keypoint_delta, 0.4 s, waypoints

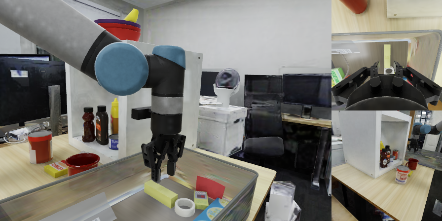R 6 247 481, 0 100 0, 68 0 73, 45. Camera 330, 1 18 98, 100 -4 0

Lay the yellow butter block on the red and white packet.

R498515506497499495503499502
